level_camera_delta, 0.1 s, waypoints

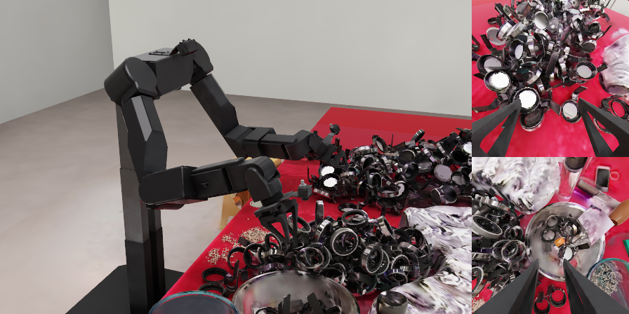R 129 608 1120, 43 87 -25, -52 0 -86, 39. L 366 671 1784, 71 62 33, 47 -7 -88, 93. Base. Camera 835, 0 34 94, 100 0 0

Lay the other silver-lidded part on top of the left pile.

R500500500501499499501 L487512415505509504501 B500500500
